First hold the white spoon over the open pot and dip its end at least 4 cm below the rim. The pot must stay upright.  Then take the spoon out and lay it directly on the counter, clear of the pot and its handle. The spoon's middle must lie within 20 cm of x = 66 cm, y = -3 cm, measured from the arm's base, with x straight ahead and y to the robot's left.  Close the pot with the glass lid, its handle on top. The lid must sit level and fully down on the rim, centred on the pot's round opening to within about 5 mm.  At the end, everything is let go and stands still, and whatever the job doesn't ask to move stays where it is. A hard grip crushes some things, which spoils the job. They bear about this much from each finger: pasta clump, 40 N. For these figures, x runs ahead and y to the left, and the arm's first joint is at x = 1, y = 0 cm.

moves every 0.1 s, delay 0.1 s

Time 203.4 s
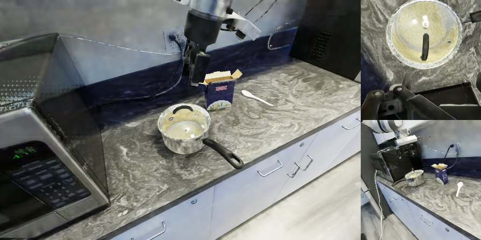C542 R500566351472596497511500401088e612492279

done
